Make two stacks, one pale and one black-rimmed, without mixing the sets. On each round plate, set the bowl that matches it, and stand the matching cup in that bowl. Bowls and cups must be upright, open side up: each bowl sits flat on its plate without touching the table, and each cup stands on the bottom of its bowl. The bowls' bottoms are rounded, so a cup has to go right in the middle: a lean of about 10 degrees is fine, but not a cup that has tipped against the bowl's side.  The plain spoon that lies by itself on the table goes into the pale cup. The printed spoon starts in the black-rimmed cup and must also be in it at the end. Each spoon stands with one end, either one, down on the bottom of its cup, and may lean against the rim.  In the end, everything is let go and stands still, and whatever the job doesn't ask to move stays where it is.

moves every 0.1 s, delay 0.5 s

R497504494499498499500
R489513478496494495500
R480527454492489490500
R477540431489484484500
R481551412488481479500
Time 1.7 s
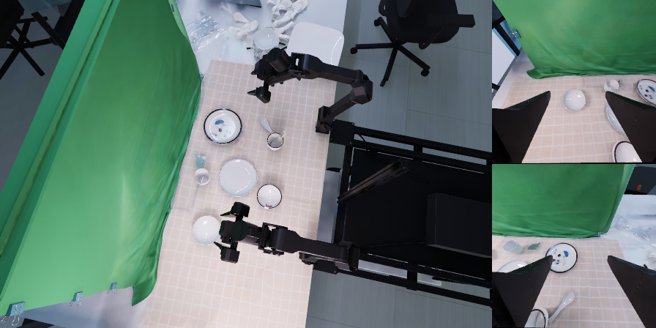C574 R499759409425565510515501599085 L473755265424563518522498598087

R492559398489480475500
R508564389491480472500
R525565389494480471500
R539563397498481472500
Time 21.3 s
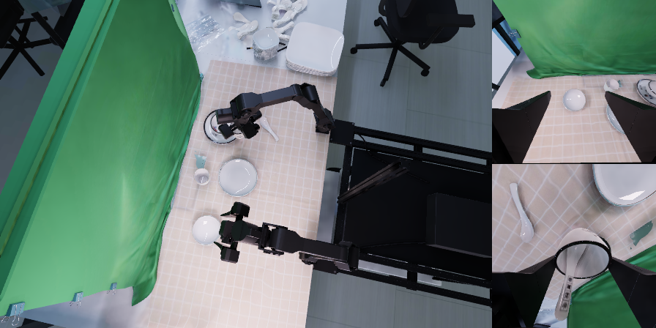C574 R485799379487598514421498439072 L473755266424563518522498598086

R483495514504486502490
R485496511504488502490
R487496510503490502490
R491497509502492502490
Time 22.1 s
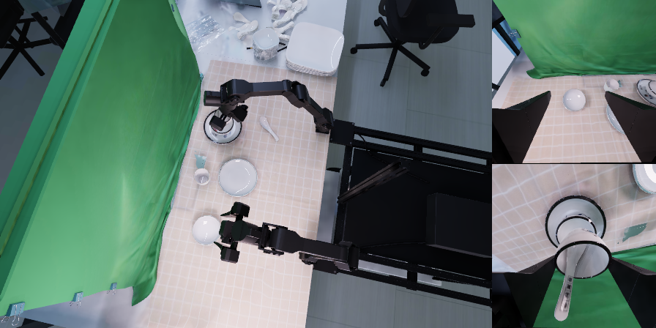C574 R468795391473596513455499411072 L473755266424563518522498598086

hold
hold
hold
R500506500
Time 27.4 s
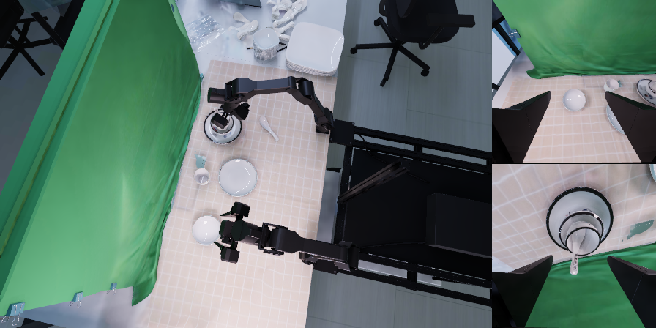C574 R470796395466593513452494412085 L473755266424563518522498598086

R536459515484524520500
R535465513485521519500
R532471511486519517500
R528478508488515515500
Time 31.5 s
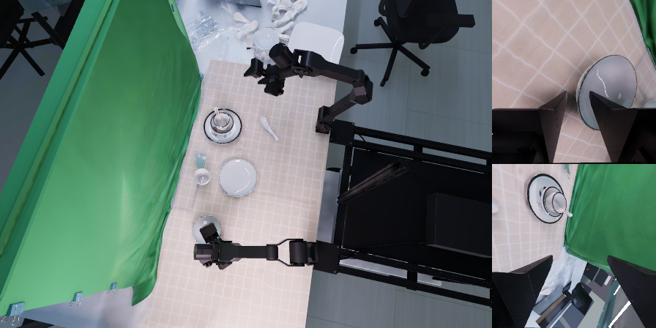C574 R500755411424563517435425489085 L460826257467592524455463581035

hold
L500498500
L500495500
L500490500
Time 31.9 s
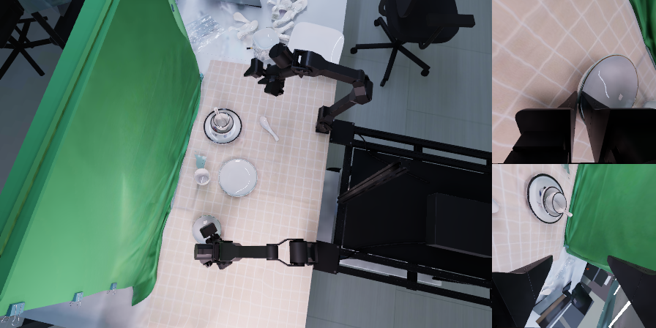C574 R500755411424563517435425489085 L460826257467591524455463581004

L499486500
L499484500
L499483500
L499483500
L499484500
L500491500
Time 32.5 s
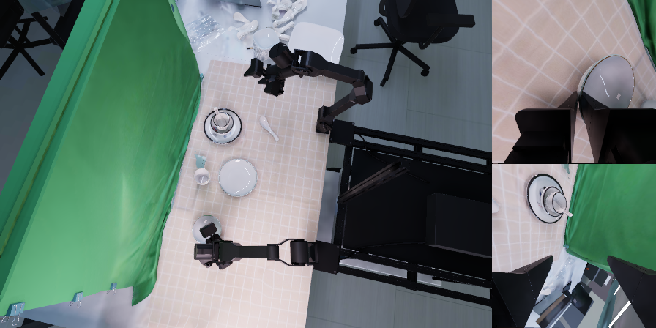C574 R500755411424563517435425489085 L461824257467592523455463581004

L499496500
hold
hold
hold
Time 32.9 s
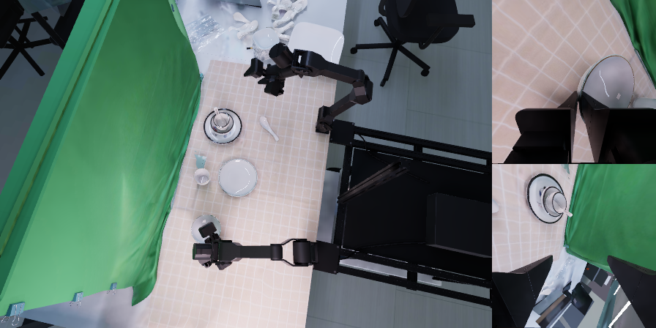C574 R500755411424563517435425489085 L461818257467592523455463581004

hold
L500499509500504500496
L502499532501513499496
L506499563502525500496
L516500587503535499496
L527500598503541500496
L537500598503542500496
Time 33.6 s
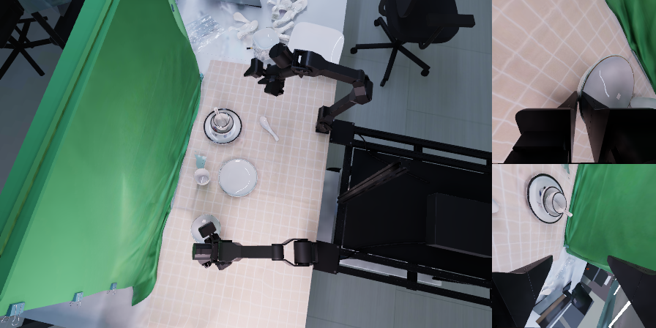C574 R500755411424563517435425489085 L460817257467592523455463582004

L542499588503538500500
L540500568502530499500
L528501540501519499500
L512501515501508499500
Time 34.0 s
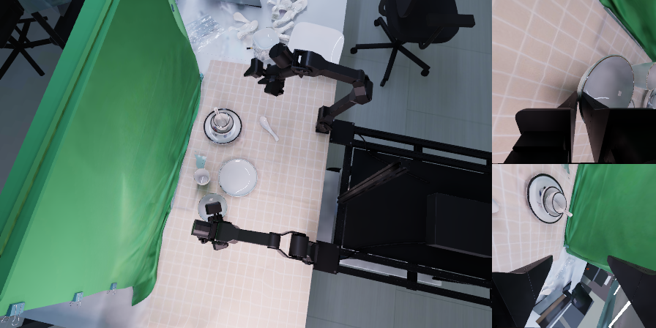C574 R500755411424563517435425489085 L464817283479591536487461591003

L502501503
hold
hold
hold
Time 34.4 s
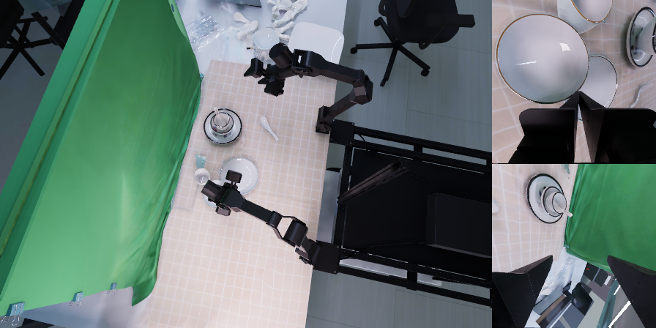C574 R500755411424563517435425489085 L479816315499589545530457585000

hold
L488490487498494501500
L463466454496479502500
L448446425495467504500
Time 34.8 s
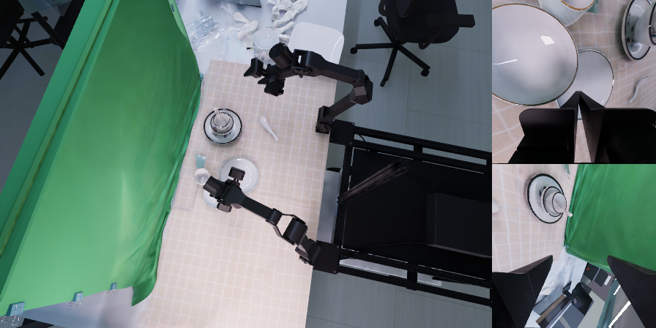C574 R500755411424563517435425489085 L481816317502589546533456584000

L459452431495470503500
L484477466498486501500
L499496494
hold
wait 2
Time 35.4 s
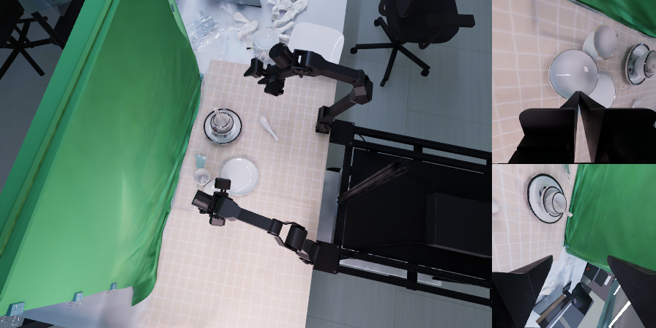C574 R500755411424563517435425489085 L467803298486591539508462592000

L500500500500498500500
L502502501500495498500
L504506502501490496500
L506509503501485494500
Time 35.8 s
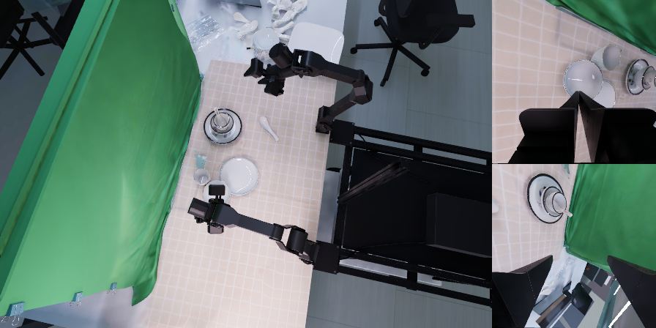C574 R500755411424563517435425489085 L465799293483591537502463593000

L507511503502481494500
L508512503502479493500
L510513504503477492500
L510513503503477493500
L510513503503478493500
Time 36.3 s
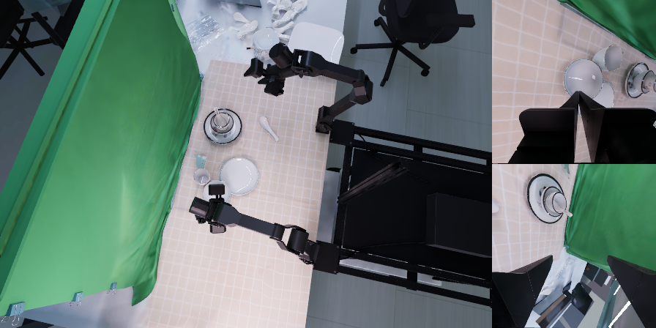C574 R500755411424563517435425489085 L466801294483592536492462592000

L508512502502480494500
L508510502502482495500
L506507502502486497500
L504504500501491498500
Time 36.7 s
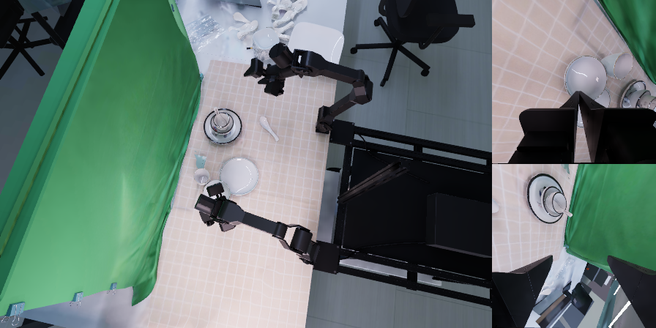C574 R500755411424563517435425489085 L470805295482592533462462585000

L501502500500497499500
hold
hold
hold
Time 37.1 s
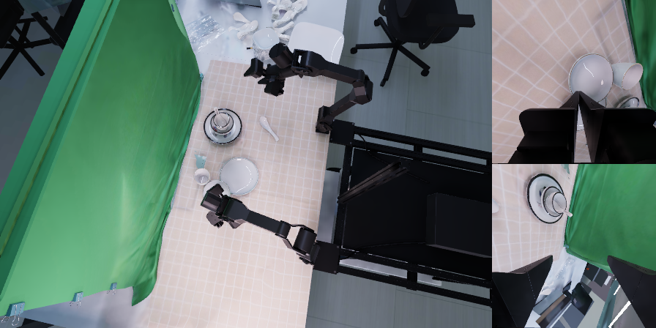C574 R500755411424563517435425489085 L473810296480593531439464570000

hold
hold
hold
hold
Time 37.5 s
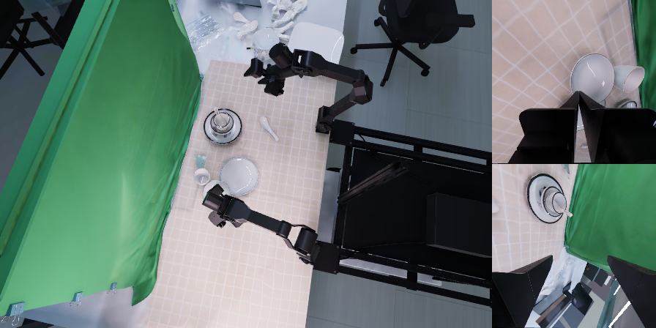C574 R500755411424563517435425489085 L474810296480593530435464567000

hold
hold
L500500500500500500536
L500500500500500500536
L500500500500500500529
L500500500500500500507
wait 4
L500506500
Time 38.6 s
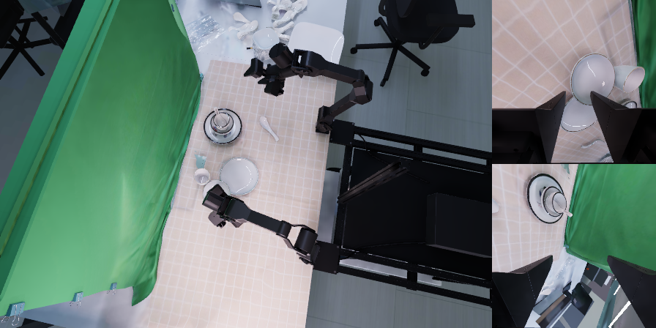C574 R500755411424563517435425489085 L474810296480593530435464567038

L499512500
L499516499
L499515500
L500515500
L500510501
L499507501
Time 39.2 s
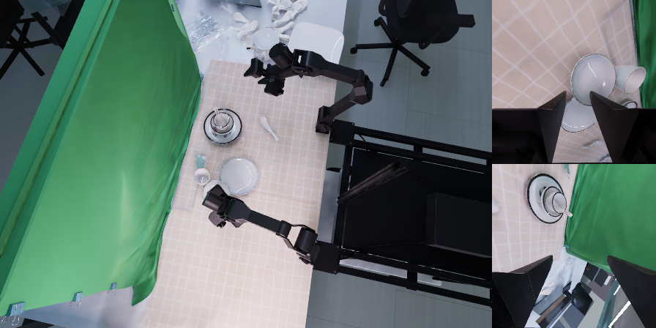C574 R500755411424563517435425489085 L474812296480593530435464567037

L499507501
L499511503
L497514504
L497515505
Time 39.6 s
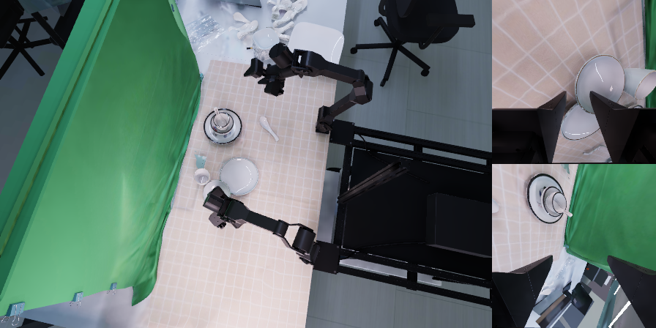C574 R500755411424563517435425489085 L473818296480593530435464567037

L498512504
L498508503
L499505502
L499503501
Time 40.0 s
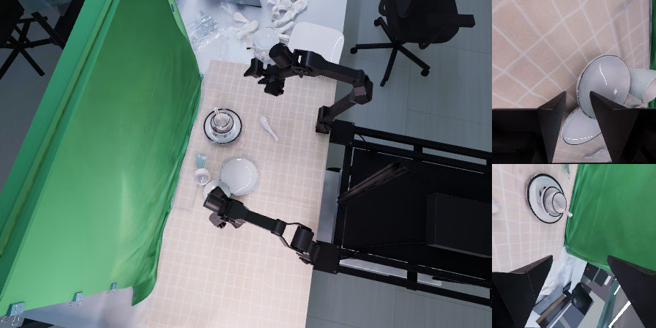C574 R500755411424563517435425489085 L473821297480593530435464567037

L500502501500500501463
L500501500500500500463
L500500500500500500479
hold
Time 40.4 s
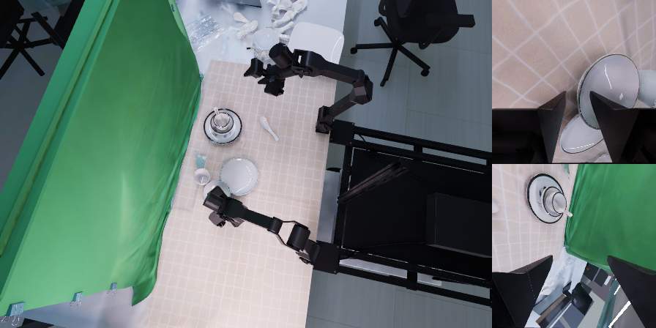C574 R500755411424563517435425489085 L472825298480593530435464567037

hold
hold
L501497500
L502495499
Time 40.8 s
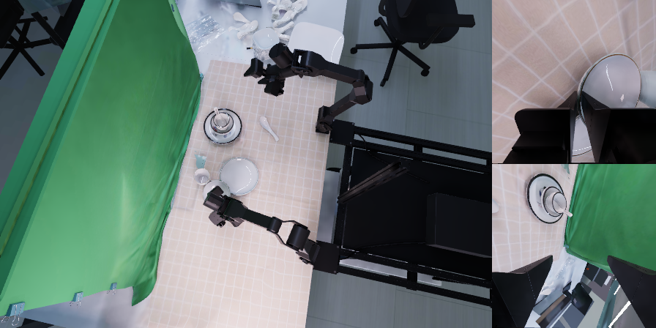C574 R500755411424563517435425489085 L472826298479593530435464567004

L504491496
L505489494
L503492496
L502490498
L503487497
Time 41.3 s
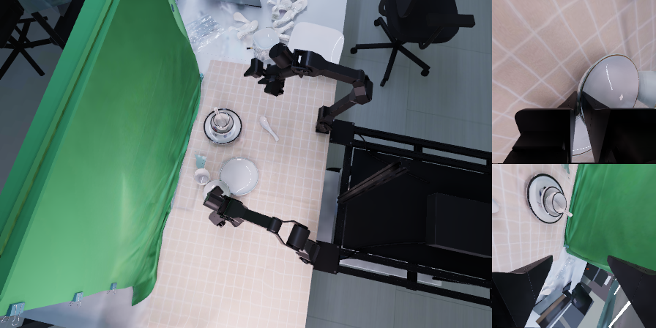C574 R500755411424563517435425489085 L472826298479593530435464567004

L503484496
L503485496
L502485497
L501484499
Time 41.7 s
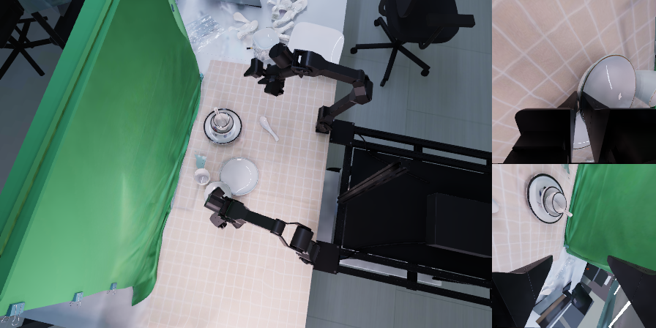C574 R500755411424563517435425489085 L474823296480593529435465567004

L500486499
L499491500
L499496501
L499498501
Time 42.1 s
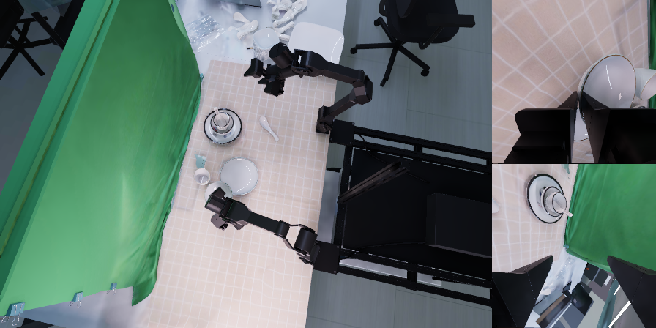C574 R500755411424563517435425489085 L475818294480593529435465567004

hold
hold
hold
hold
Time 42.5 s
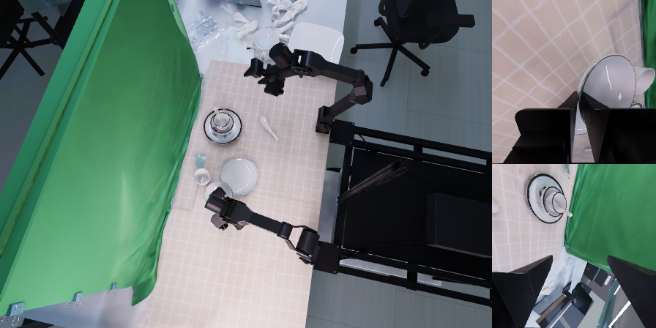C574 R500755411424563517435425489085 L475814294480593529435465567004

L504501508499503502496
L514504525497510506496
L528508545496519511496
L538509554496524513496
L539507550497522513496
L528504533498514509496
L512502512499506504496
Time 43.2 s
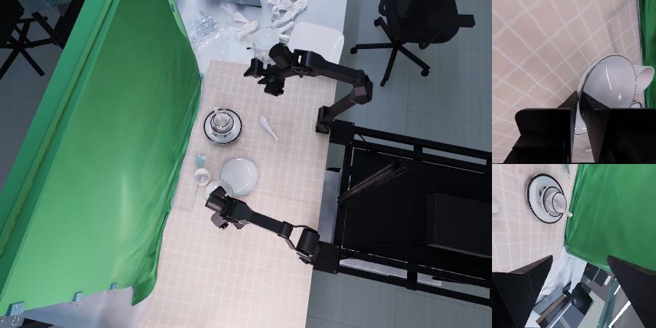C574 R500755411424563517435425489085 L477814297479593529438464569004

L501500502
hold
hold
hold
